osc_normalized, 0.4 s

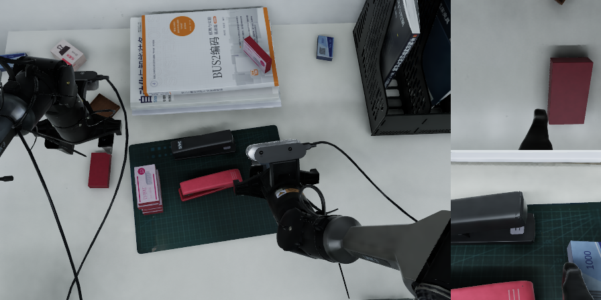R 292 -97 68, 74 14 -66, 13 -99 -7, 33. L 326 218 87, -1 1 -100, -2 -100 -1, 62. Camera -3 -10 854, 38 -2 -93, -3 -100 0

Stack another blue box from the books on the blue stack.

[-0.049, -0.049, -0.025, -0.072, -0.007, -0.023, 0.47, 0.000, 0.000, 0.000, 0.000, 0.000, 0.000, -0.23]
